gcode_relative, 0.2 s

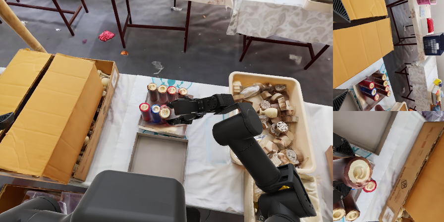R 434 10 221, 4 67 -74, 89 32 33, 42. L 266 435 446, 75 -32 -58, -39 -92 1, 108. Camera 99 -52 923, 44 9 -89, 20 -98 0

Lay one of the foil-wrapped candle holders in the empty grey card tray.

T1 G91 G1 X-23.6 Y12.7 Z-10.2 A-3.1 B-6.9 C3.7 S26.2
